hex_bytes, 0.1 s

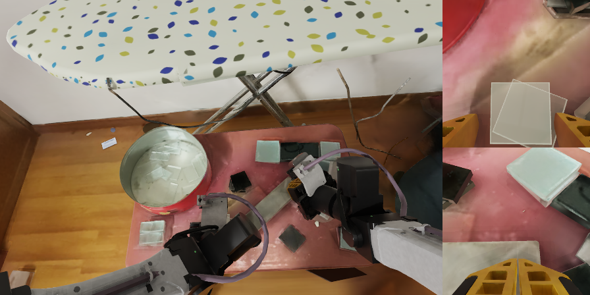R 121 581 230, -48 65 59, 77 0 63, 0. L -68 605 141, 0 84 55, 100 1 0, 59. Camera 621, -8 85 52, 100 10 0

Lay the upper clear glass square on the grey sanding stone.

800800800800800800FFF7F87F37FD8057E8803623
